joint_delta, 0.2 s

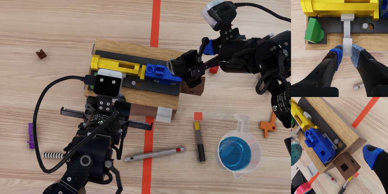R joints 42 31 -40 68 74 18 -63, 372 -65 179, 22 65 -73, 56 -69 -45, 91. L joints 3 -10 28 111 -2 23 61, 291 71 145, 66 -8 -75, -12 -99 0, 12. Camera 128 1 819, 24 1 -97, 6 -100 0

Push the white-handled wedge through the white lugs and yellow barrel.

R500500500500500500500501 L480508497485495497511488
